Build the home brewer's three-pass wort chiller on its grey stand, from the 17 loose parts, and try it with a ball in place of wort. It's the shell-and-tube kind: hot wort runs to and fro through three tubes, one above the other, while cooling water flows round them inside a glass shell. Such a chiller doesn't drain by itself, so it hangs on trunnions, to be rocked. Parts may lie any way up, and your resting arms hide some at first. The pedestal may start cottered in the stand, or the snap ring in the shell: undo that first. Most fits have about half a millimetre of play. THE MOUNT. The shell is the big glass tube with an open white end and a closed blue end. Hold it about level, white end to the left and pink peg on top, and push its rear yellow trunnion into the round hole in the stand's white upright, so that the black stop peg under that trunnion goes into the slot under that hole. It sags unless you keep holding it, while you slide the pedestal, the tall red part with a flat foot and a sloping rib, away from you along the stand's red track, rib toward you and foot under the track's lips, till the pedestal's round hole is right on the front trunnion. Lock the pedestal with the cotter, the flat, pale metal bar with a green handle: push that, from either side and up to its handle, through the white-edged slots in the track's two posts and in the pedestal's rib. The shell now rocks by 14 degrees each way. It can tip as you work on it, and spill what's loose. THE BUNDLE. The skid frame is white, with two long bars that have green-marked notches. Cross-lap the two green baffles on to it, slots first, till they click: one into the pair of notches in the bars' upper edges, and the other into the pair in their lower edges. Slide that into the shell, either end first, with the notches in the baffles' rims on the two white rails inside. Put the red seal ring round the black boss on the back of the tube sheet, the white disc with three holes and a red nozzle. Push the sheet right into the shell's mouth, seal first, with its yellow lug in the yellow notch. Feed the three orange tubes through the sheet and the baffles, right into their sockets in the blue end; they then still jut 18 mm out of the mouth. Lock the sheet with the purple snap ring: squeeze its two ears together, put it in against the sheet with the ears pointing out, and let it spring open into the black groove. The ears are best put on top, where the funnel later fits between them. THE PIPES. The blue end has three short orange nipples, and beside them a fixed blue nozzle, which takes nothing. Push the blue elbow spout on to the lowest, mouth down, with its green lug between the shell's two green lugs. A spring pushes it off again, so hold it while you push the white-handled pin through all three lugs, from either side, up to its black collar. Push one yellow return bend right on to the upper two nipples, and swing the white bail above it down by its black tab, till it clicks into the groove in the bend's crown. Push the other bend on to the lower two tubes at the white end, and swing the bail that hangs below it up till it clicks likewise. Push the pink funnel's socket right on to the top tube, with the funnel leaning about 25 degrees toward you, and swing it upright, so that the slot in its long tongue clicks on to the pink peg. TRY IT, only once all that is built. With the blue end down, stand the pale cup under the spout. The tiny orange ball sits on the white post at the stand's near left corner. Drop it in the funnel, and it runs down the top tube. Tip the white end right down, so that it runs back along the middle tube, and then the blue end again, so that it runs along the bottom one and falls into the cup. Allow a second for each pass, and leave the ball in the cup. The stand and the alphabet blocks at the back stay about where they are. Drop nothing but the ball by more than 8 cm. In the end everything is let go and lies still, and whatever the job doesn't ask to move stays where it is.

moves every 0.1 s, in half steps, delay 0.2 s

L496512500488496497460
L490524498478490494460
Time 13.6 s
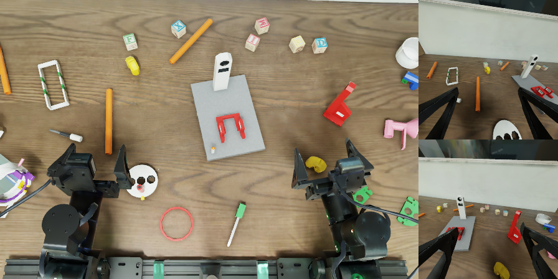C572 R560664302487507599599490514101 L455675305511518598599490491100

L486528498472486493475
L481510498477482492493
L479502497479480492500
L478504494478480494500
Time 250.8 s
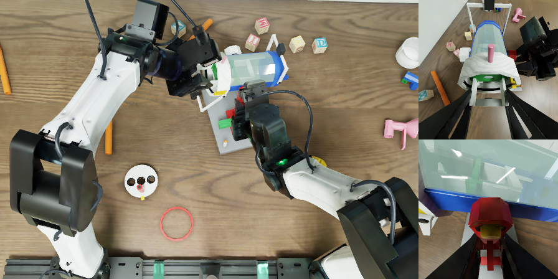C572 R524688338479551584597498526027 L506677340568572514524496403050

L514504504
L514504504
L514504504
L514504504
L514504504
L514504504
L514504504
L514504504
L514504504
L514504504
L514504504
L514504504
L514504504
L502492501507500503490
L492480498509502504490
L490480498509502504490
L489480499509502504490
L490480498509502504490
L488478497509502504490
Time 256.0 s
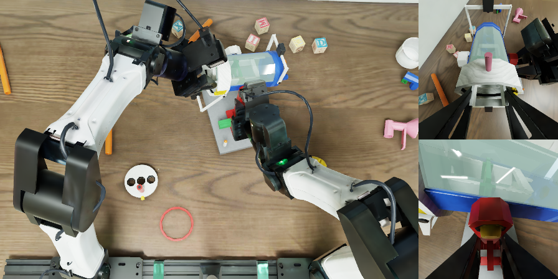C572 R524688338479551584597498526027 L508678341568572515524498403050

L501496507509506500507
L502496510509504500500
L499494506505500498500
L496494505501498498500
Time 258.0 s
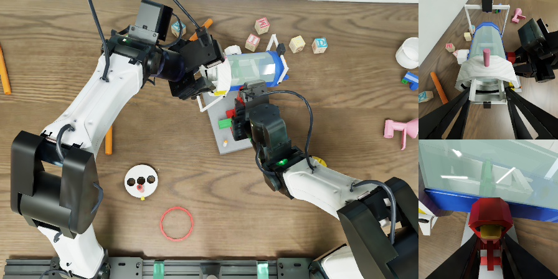C572 R524688338479551584597498526027 L507677340568572514524497403058

L501498503
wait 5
L494494499500500500512
L487490498500500500512
L482484496500500500506
L481480493
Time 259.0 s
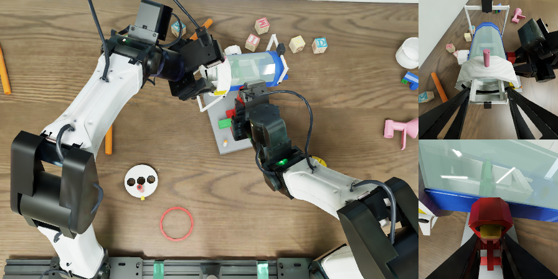C572 R524688338479551584597498526027 L506676340568572515524498403069

L479476492
L477474493
R493492492501504503490 L465476486496494505500
R486482482503508504490 L455478479489486508500
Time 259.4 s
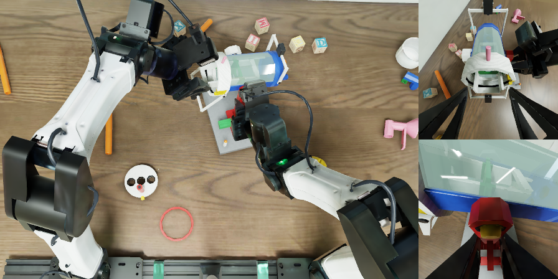C572 R524688338479551584597498526027 L503673339568572515524497403069

R484482482503510504490 L444502451482470525500
R482484478502508505490 L431528430474456541500
R478496476498506504490 L426560400456436546500
R474510475496504503490 L426582390441420545500
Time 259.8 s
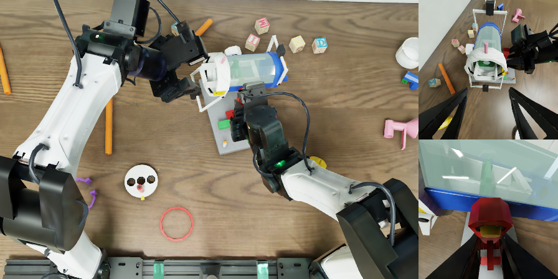C572 R524688337483551584597497522027 L495668333561577518534495406069

R470504475498504504490 L433592380433406539500
R465498477502502505490 L434590378432396536500
R465498477500498504490 L429584375436388536500
R464500478499492502490 L424578375442384539500
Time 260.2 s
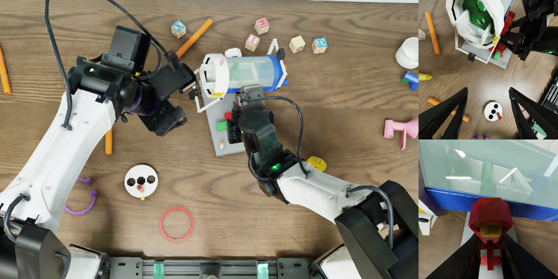C572 R522688336487551585598496517027 L487676310538592510572478434069

R465500481498490504490 L417572376451380543500
R467500482498490504490 L410570377460380547500
R467500482498490504490 L418572408473396543500
R467500482498490504490 L425576438485414537500
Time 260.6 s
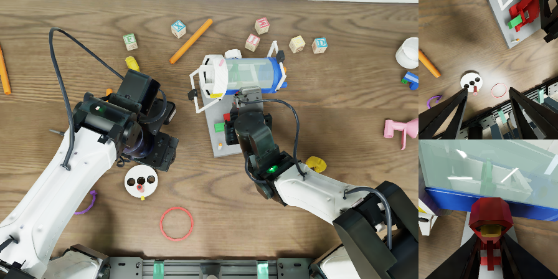C572 R522688335488550586599496516027 L481683292521598501596480479069

R467500482498490504490 L442576459488444530500
R467500482498490504490 L457572469489466523500
R467500482498490504490 L469550476491482520500
R468500483498488504490 L474534481492490516500
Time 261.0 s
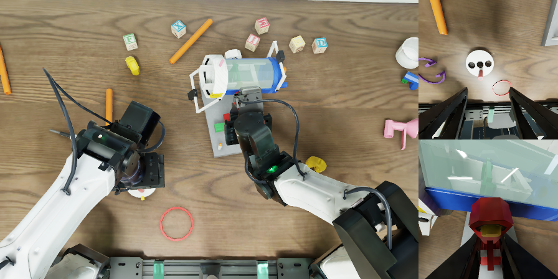C572 R522688335489550586599496515027 L475692286510599500599490511069

R469500485498488504490 L478526485495494515500
R469500485498488504490 L480524486495494515500
R469500485498488504490 L480522486495496515500
R471500486498488504490 L480522486493496514500
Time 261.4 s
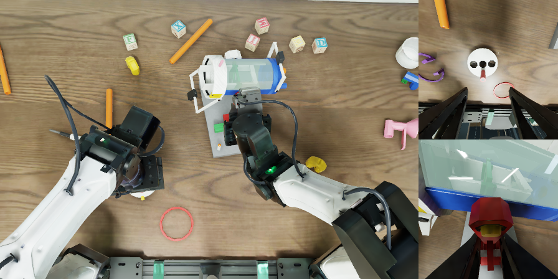C572 R522688335489550586599496515027 L474694286509600500599491514069

R471500486498488504490 L483518490494496513500
R471500486498488504490 L487514494496498509500
R471500486498488504490 L492510494497498505500
R473500487498488504490 L497506496
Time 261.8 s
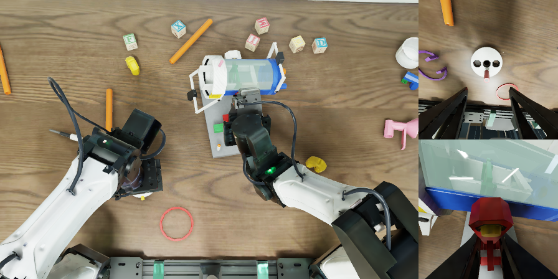C572 R522688335489550586599496515027 L472696285504600499599496516069

R473500487498488504490
R473500487498488504490
R473500487498488504490
R473500487498488504490
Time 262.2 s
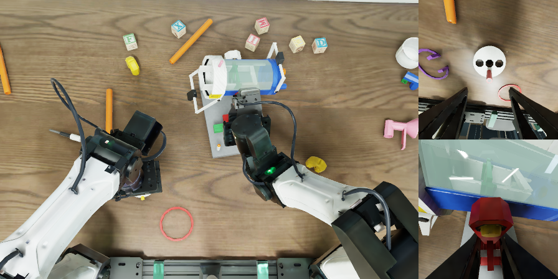C572 R522688335489550586599496515027 L471697284503600498599498517069

R473500487498488504490
R465500486498484504490
R459500483499482502490
R456500481499480502490
R452500479499480502490
R449500478499478502490
R445500476498476504490
R448500480496474503490
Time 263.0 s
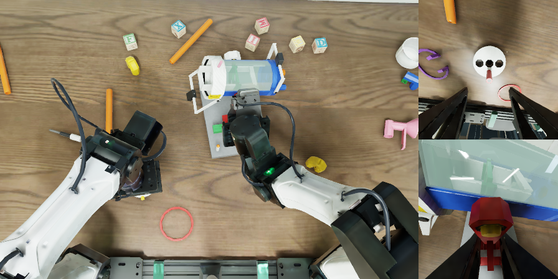C572 R521688334490550586599496514027 L471697284503600498599498517069

R450500480496474503490
R451498481496474503490
R451500481496474503490
R451500481496474503490
R451500481496474503490
R450500483496474503490
R450498483496474503490
R451498481496474503490
R450498483498474504490
R450498483498474504490
R451500481496474503490
R451500481496474503490
R500500500500500500490
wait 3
L501512498498502495460
L503524499498504490460
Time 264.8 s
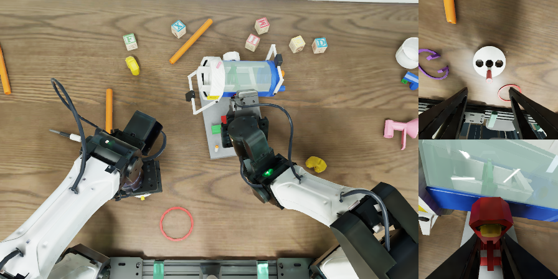C572 R521688334490550586599496514027 L471697284503600498599498517069

L502534496498504490479
L500538496499504493500
L498536495
L497534496
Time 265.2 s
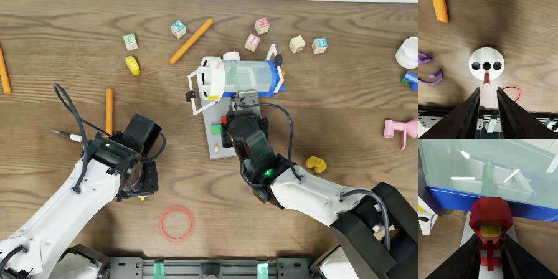C572 R521688334490550586599496514027 L473702285507600500599493515028

L496530498
L495528497
L495526497
L496524500
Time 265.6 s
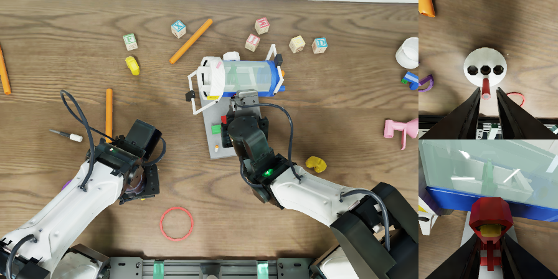C572 R521688334490550586599496514027 L473707284508600499599492514028

L493516501500500504500
L490506502501498507500
L490502502502498505500
L490500502502498505500
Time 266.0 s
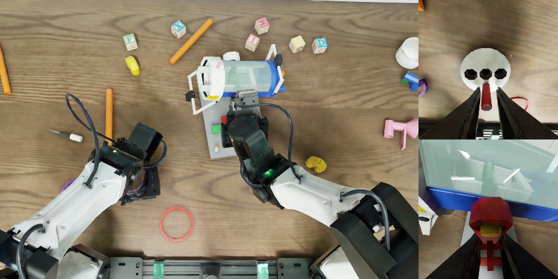C572 R521688334490550586599496514027 L473710284507600499599493514028

L490500502502498505500
L491500505502498505500
L491500505502498505500
L492500503
L495500502
hold
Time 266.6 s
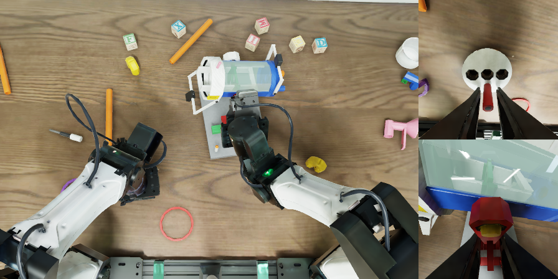C572 R521688334490550586599496514027 L472710285506600499599494514028

hold
hold
hold
L500500500500500500472
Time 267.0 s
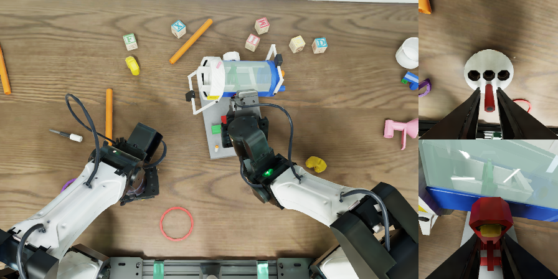C572 R521688334490550586599496514027 L471710285505600500599495515028

L500500500500500500472
L500500500500500500488
L500500500500500500488
L500500500500500500488
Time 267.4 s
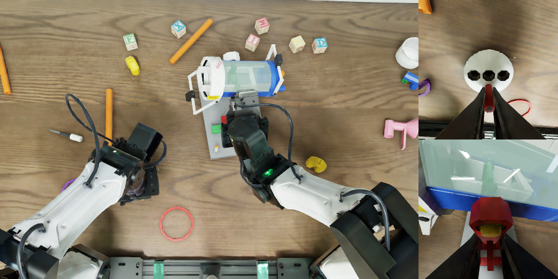C572 R521688334490550586599496514027 L471710285505600500599495515013

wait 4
L502466505504500497490
L506432512508502497490
L518420513510528494490
L536420522514554489490
L542442509511586492490
L544458496508608493490
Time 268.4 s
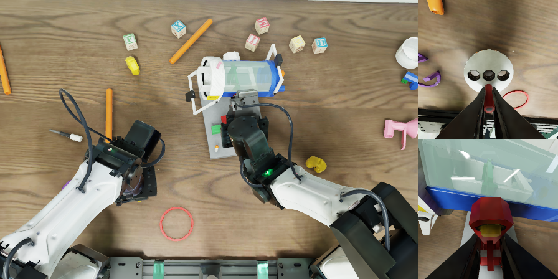C572 R521688334490550586599496514027 L471703284504600499600496508013

L545466493508620493490
L546466491508626493490
L547464489508630493490
L547464489507630490490
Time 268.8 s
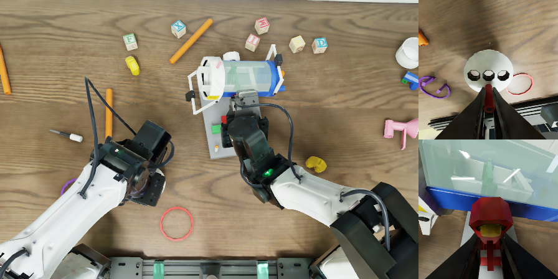C572 R521688334490550586599496514027 L473700279502600496590497456013

L547464489507630490490
L546466487506632487490
L545468484506632487490
L546468482506632487490
